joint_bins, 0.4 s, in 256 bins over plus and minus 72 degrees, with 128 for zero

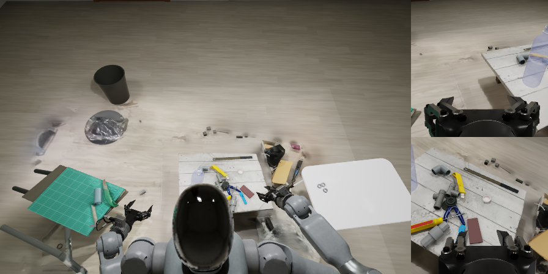R joints -114 19 64 129 58 -41 -7, 379 -284 172, 55 32 -77, 56 -83 5, 53. L joints 109 -81 -74 -135 -12 34 46, 297 334 177, 78 -22 -59, -26 -97 1, 97. Camera -96 -15 1413, 55 2 -84, 2 -100 -1

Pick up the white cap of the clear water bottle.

111 48 141 89 140 128 99 137 128 128 128 128 128 128 128 255
